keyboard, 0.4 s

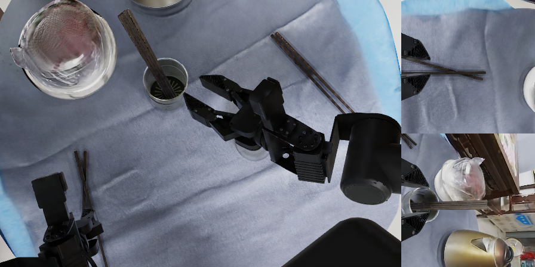R -2 1071 312, -72 43 54, 65 15 75, 40. L -222 1162 92, -10 93 36, 96 0 28, 23. Camera 1253, 0 98 21, 100 0 0

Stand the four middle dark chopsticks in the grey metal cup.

R> d42 r8 s64
